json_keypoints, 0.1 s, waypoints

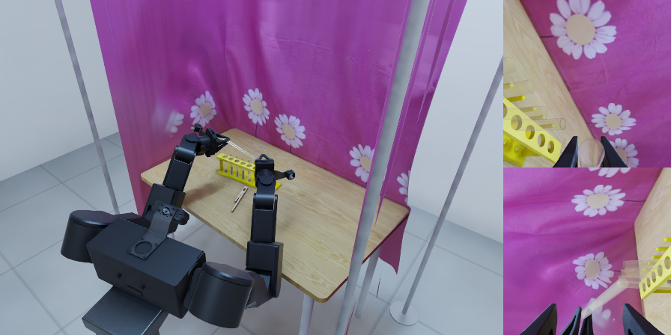R 719 -20 219, 88 48 1, 0 1 -100, 44. L 777 171 228, 87 -45 -21, 4 -36 93, 15. Base. Camera -303 -485 958, 74 37 -56, 45 -89 0
{"right": {"points": [613.5, -77.9, 218.1, 718.6, -20.5, 250.5, 718.8, -20.1, 186.9]}, "left": {"points": [673.2, 225.3, 254.2, 777.9, 164.9, 244.6, 776.4, 177.4, 212.2]}, "base": [0.0, 0.0, 0.000]}

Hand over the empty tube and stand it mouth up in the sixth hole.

{"right": {"points": [606.2, -102.5, 204.9, 710.8, -44.8, 239.1, 711.9, -44.7, 174.6]}, "left": {"points": [673.9, 209.6, 271.3, 779.2, 158.1, 244.0, 778.3, 169.0, 227.3]}, "base": [0.0, 0.1, -0.001]}
